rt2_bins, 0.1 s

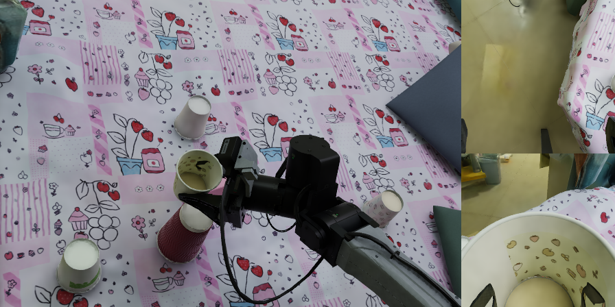R 311 -135 215, 68 63 -37, 70 -71 8, 61. L 269 277 322, 46 1 -89, 3 -100 0, 98. Camera 76 199 846, 32 -53 -79, -50 -80 33

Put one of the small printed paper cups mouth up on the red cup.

0 124 125 126 129 127 125 100 128 128 128 128 128 128 0
